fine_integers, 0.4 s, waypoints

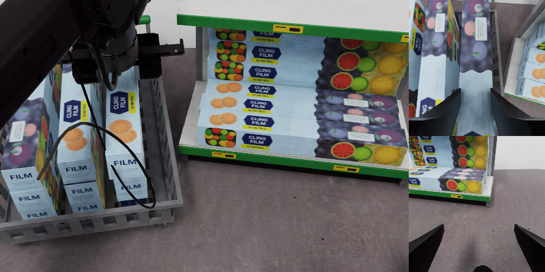R 240 -314 111, 97 -4 -26, -4 -100 -1, 92. L 499 92 210, 57 4 -82, 6 -100 -1, 36. Camera -48 18 617, 71 -6 -70, -8 -100 0
24023,-31377,11104,24793,-578,19024,9160,49874,9179,20963,-29716,-842,-9402,3639

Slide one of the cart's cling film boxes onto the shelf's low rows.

24023,-31376,11108,24793,-581,19026,9160,49716,9448,22446,-29472,-1033,-9836,0
